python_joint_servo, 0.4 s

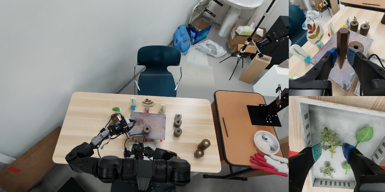R joints 27 -1 -78 64 13 33 -67, 168 42 16, 0 0 -100, 97 23 0, 36. L joints -27 -64 53 105 -46 -18 2, 317 74 261, 54 -76 -36, -84 -53 -13, 17. Camera -124 15 1309, 52 0 -85, 4 -100 2
right.servo_j([0.471, -0.020, -1.364, 1.111, 0.228, 0.573, -1.174])
right.gripper.move(0.036)
left.servo_j([-0.476, -1.118, 0.923, 1.825, -0.801, -0.318, 0.043])
left.gripper.move(0.017)

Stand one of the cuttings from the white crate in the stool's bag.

right.servo_j([0.473, -0.027, -1.364, 1.102, 0.226, 0.582, -1.171])
right.gripper.move(0.030)
left.gripper.move(0.000)
